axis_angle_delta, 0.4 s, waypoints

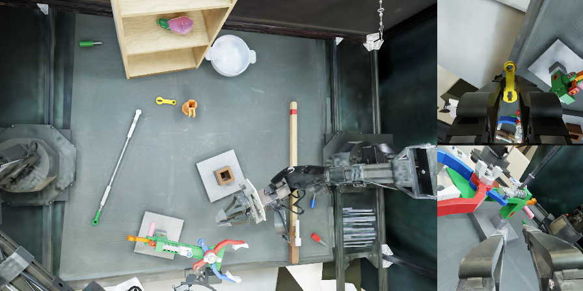R -145 8 134, -49 86 -10, 64 44 63, 18. L -301 191 200, -16 -21 -96, 92 32 -23, 11. Camera -4 200 850, 6 -26 -96, -1 -97 26

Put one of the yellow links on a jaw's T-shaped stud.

right position: 0.0 0.0 0.0; rotation: 0.82 -0.45 -0.34 0.1; gripper: 1.7
left position: 3.5 -6.4 4.1; rotation: -0.20 -0.27 -0.94 37.8; gripper: 0.0
